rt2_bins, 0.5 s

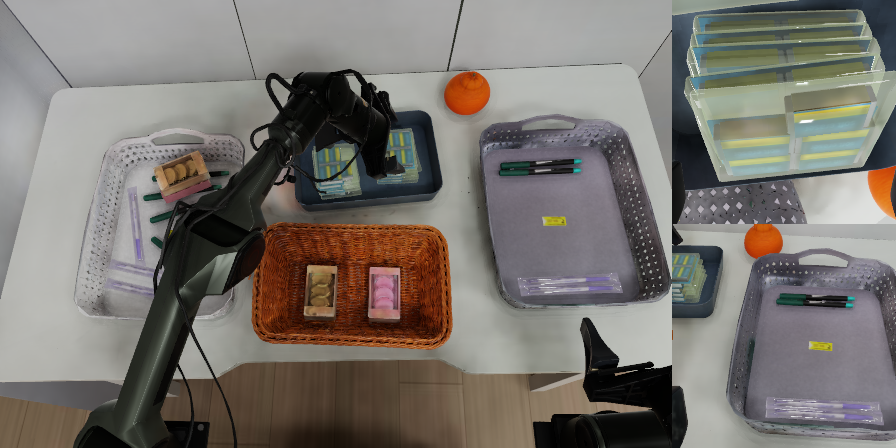R 113 -302 281, 88 2 -48, 4 -100 3, 100. L 485 -67 82, 13 -50 -86, 99 5 13, 90. Camera -2 1 864, 40 4 -92, -3 -100 -6

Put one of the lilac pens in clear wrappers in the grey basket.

0 128 128 128 128 128 128 0 104 176 148 150 129 115 128
